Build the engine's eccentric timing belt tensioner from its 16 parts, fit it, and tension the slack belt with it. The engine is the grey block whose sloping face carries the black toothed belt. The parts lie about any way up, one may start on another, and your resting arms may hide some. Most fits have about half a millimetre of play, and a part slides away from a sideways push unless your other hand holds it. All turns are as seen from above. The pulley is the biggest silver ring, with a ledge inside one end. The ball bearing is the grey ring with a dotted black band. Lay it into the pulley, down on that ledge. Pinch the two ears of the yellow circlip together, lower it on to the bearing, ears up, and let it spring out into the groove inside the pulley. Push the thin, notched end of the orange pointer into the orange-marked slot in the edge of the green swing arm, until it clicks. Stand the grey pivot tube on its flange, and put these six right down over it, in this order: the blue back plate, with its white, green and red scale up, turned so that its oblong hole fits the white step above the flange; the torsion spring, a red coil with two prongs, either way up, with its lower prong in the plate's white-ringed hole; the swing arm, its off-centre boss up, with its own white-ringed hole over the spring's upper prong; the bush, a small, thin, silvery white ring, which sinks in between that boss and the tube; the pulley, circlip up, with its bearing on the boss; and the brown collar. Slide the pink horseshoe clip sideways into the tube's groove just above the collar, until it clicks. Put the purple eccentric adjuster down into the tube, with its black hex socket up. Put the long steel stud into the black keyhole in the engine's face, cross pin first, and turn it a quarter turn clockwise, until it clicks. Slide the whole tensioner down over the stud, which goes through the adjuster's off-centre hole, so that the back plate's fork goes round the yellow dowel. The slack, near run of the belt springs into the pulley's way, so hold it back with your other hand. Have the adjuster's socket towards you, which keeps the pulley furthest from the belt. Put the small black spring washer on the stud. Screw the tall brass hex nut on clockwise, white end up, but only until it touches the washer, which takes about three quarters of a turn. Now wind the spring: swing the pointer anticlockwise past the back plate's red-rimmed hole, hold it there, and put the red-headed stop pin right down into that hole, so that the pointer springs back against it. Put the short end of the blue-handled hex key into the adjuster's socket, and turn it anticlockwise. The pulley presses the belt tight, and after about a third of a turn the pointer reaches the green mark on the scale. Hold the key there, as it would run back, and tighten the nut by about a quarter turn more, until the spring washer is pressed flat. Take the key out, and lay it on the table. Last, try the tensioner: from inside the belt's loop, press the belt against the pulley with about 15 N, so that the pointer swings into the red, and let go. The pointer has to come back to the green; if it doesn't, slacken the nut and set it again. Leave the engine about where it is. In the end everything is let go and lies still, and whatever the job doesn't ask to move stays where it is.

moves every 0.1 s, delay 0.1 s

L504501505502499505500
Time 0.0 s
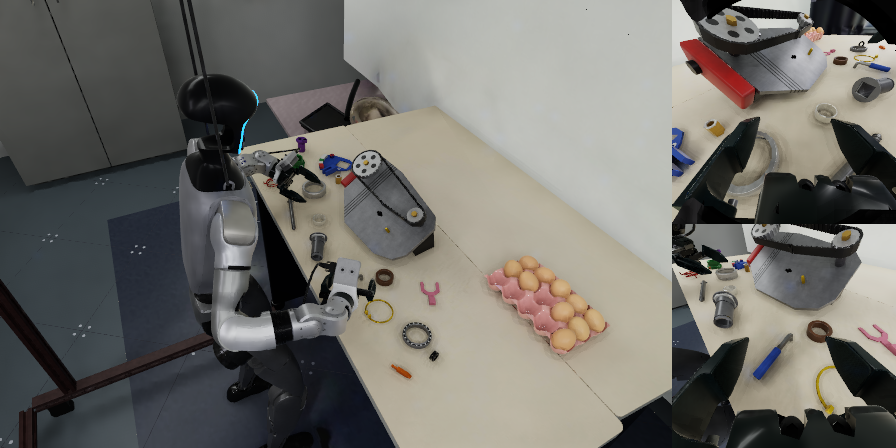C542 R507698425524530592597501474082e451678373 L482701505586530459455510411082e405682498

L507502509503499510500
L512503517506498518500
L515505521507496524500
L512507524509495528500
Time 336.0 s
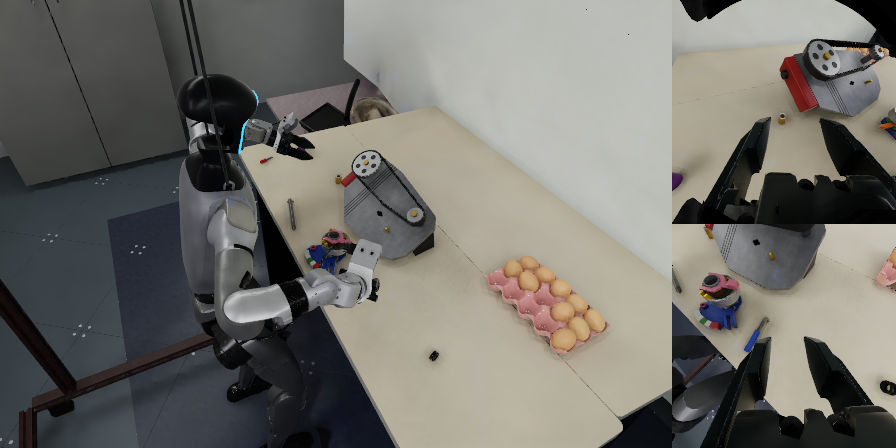C542 R514687413530561573591505459035e460651363 L481685535592539503505495400057e412636516

R505501494497503499500 L487495561500465505500
R506500495498503498500 L487492563501465505500
R506500495498502498500 L486491563501465505500
R506500495498502498500 L486493562501465505500
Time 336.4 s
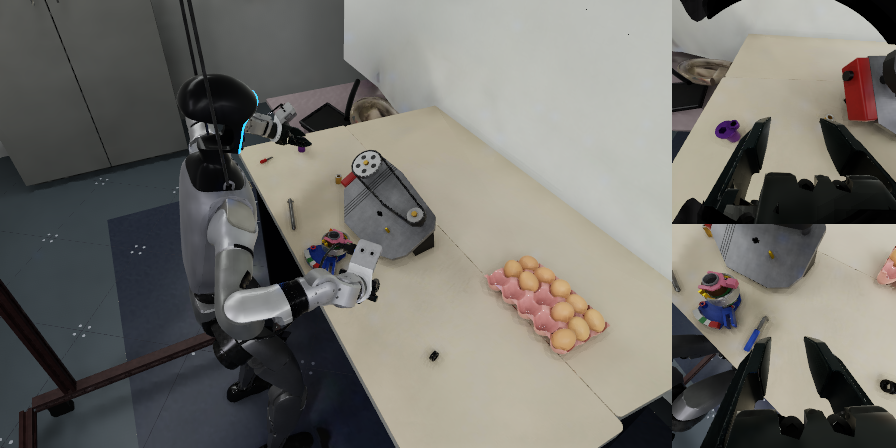C542 R514687413530562573591505459035e460651363 L476686552581547534541496409057e412635516

R506500495498503498500 L485493562501464506500
R506500495498503498500 L487502554499469507500
R506500495498503498500 L489511546496474508500
R505500494498502499500 L490516533495483507500
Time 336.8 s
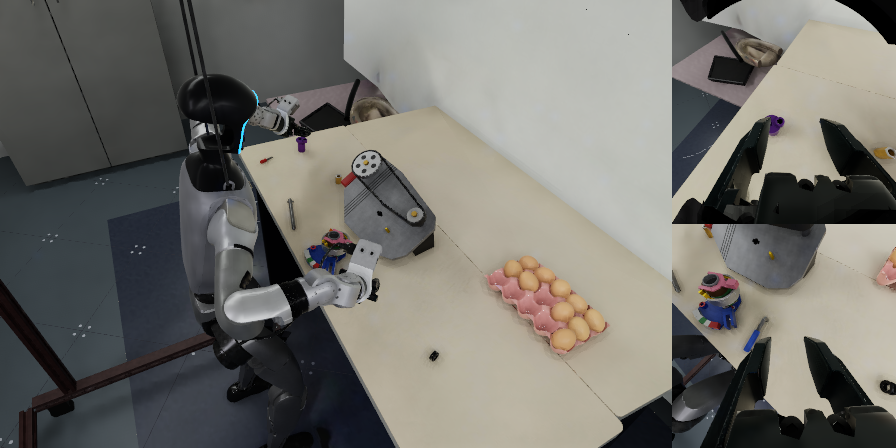C542 R514687413530561573591504459035e460651363 L472692571555558560574498433057e416643518

R505500494498502499500 L488516525496489507500e516525502
R506500494498503499500 L490506517500493504500e507515501
R506500494498503498500 L495495512502496500500
R506500495497503498500 L499485511504498498500
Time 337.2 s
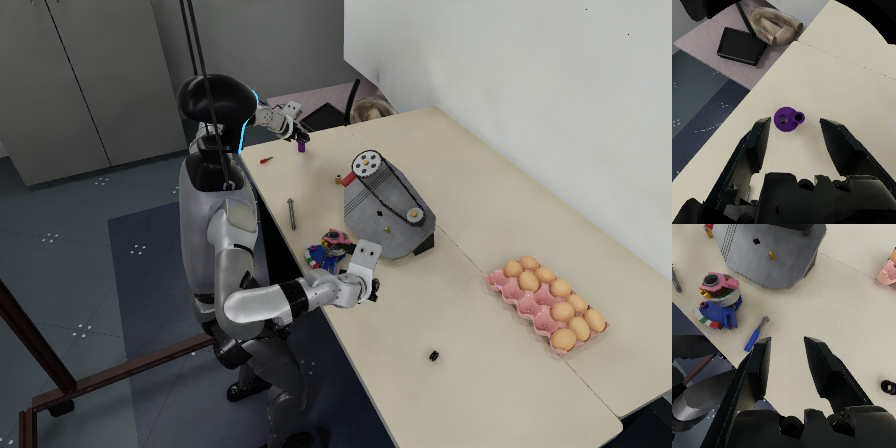C542 R514687413529561573591505459035e460651363 L469699575545566560580500439057e421651519

R506500495497503498500 L501488508503499498500
R506500495498503498500 L501488507504499498500
R506499494498502498500 L501490506503499498500
R506499494498502498500 L501490506503499497500
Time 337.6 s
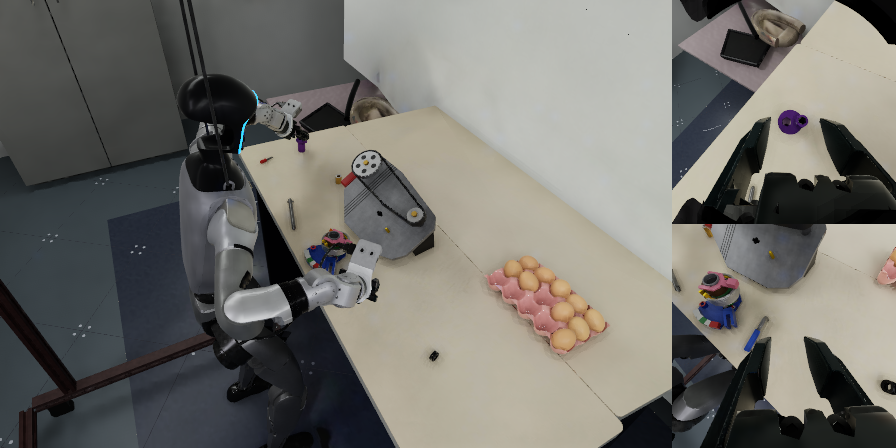C542 R514687413530562573591505459035e460651363 L469698576544566560580501440057e421651519

R506500494498503498500 L501489506503499497500
R506500494498503498500 L502490506503499497500
R506500494498503498500 L502489506503499497500
R506500494497503498500 L502489506503499497500
R506500494497503498500 L502489506503499497500
R506500494497503499500 L502489506503499497500
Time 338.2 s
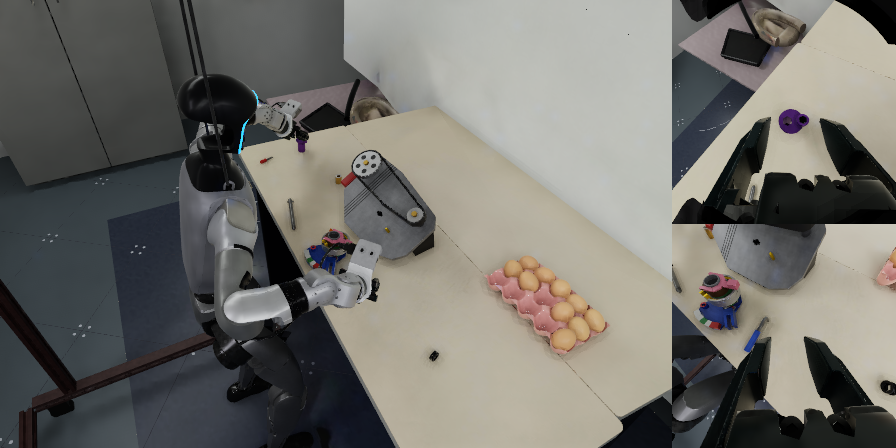C542 R514687413530561573591505459035e460651363 L469699576544567560580501440057e421651519

R506500495498502499500 L502489506503499497500
R506500495498502498500 L502489506503499497500
R506500494498503498500 L502489506503499497500
R506501495498503498500 L502491505503499498500
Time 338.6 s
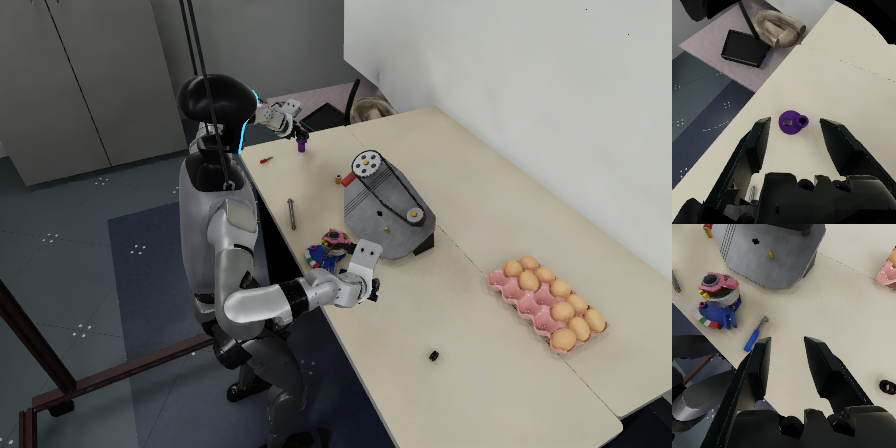C542 R514687413530561573591504459035e460651363 L469698576544566561580501440057e421651519

R505501495498503499500 L501494504
R505501495498503499500 L500496503
R505500495498502499500 L499498502
R505501494497502498500
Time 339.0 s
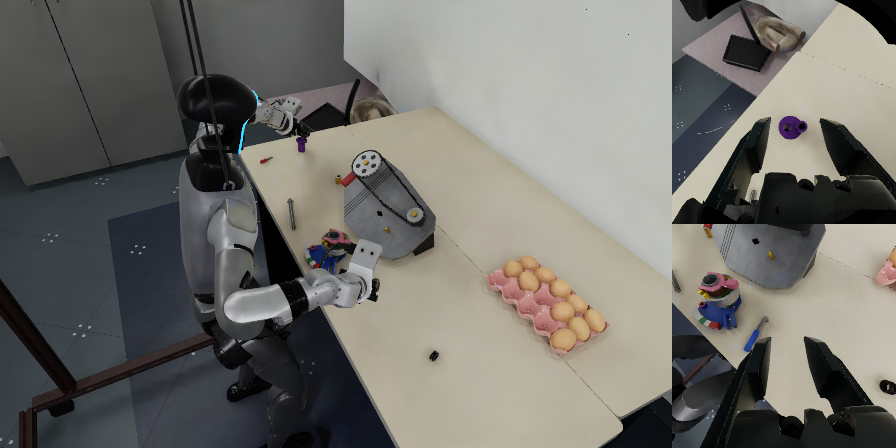C542 R514687413530561573591504459035e460651363 L470696577545564562580501441057e421650519

R506501494497502498500
R506500495498503498500
R506500495498503499500 L499506501501499500500
R505500495498503499500 L499513501501498500500
R505500494498503499500 L500517502501497499500
R506500495498502498500 L499518502
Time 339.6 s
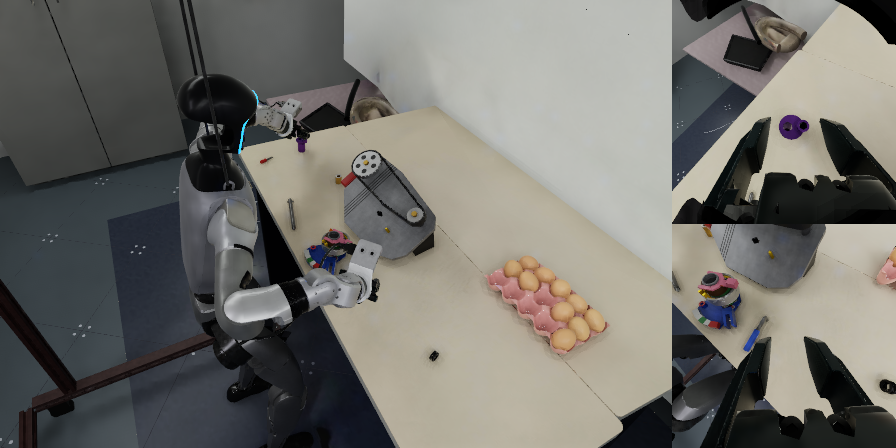C542 R514687412530562573591504459035e460651363 L470699577545563563581501442057e422652519

R506500495498502498500 L498516502
R506500495498503498500 L498514501
R506500495498503499500 L499509500
R506500495498503498500 L499505500e500507499
